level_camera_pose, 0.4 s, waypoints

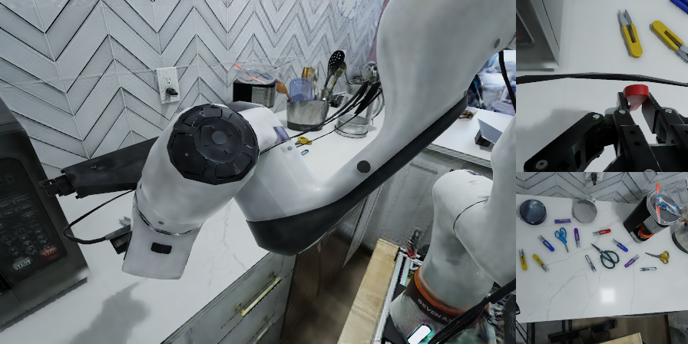R -184 349 329, -46 76 45, 67 -3 74, 21. Camera 478, 3 53 85, 100 -5 0
R454587332454576545567497574021

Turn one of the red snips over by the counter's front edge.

R446591324427559535543500590000
